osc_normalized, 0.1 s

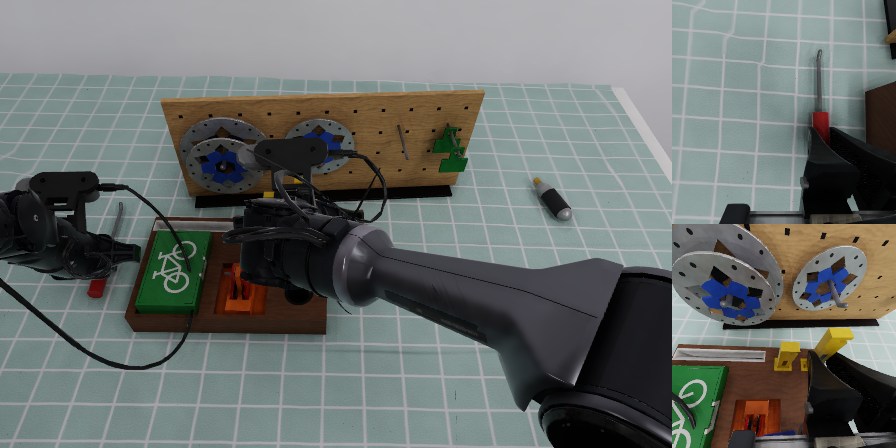R 423 59 92, 74 -4 -67, 2 -100 8, 17. L 391 331 17, 44 2 -90, 5 -100 0, 18. Camera 34 32 551, 63 -2 -78, 0 -100 3

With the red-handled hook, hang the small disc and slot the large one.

[0.003, -0.002, 0.001, 0.000, 0.000, 0.000, 1.00, 0.000, 0.000, 0.000, 0.000, 0.000, 0.000, 1.00]
